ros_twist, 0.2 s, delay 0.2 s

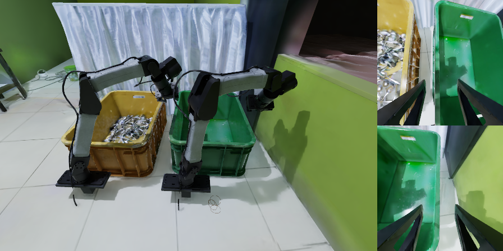R 243 -537 348, 68 -4 -73, 2 -100 7, 59. L 308 -139 350, 56 -17 -81, -1 -98 20, 59. Camera -450 -256 732, 81 3 -58, 4 -100 0

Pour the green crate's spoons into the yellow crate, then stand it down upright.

right_twist: {linear: {x: 0.001, y: -0.002, z: 0.007}, angular: {x: -0.01, y: -0.01, z: -0.01}}
right_gripper: {position: 0.060}
left_twist: {linear: {x: 0.003, y: 0.001, z: 0.006}, angular: {x: -0.01, y: -0.01, z: 0.01}}
left_gripper: {position: 0.060}
